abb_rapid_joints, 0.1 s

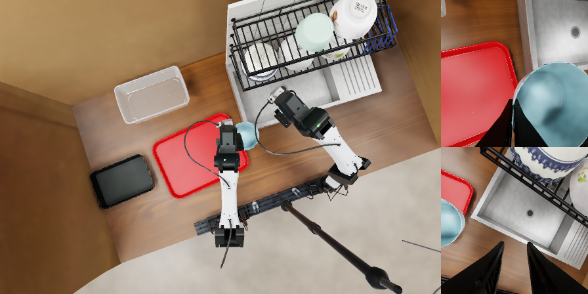R joints 27 111 134 -90 15 -3, 379 -100 309, 43 -6 -90, 39 -89 24, 32. L joints -17 90 77 -53 6 -12, 343 116 185, 35 -25 -90, -18 -96 19, 4. Camera 267 185 1306, 5 -1 -100, -34 -94 -1
T_ROB_R: MoveAbsJ [27.2,111.1,133.6,-90.3,15.3,-2.6], vmax, fine, tool0;
T_ROB_R: g_MoveTo 32.4;
T_ROB_L: MoveAbsJ [-17.4,89.8,76.7,-52.5,6.4,-11.7], vmax, fine, tool0;
T_ROB_L: g_MoveTo 3.8;

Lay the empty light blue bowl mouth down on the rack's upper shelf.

T_ROB_R: MoveAbsJ [26.9,115.4,133.1,-91.0,1.5,16.1], vmax, fine, tool0;
T_ROB_R: g_MoveTo 33.7;
T_ROB_L: MoveAbsJ [-21.5,98.6,91.0,-56.7,4.8,-15.0], vmax, fine, tool0;
T_ROB_L: g_MoveTo 0.0;
